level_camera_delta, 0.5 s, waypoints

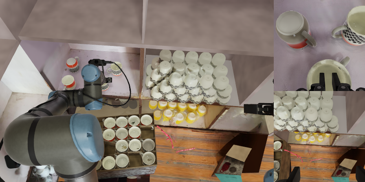R 399 596 291, 2 88 48, 100 -1 -2, 88. L -197 960 637, 0 88 47, 100 0 -1, 15. Camera 1027, 0 86 51, 100 0 0

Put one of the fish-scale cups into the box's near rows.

L500513504499500500540
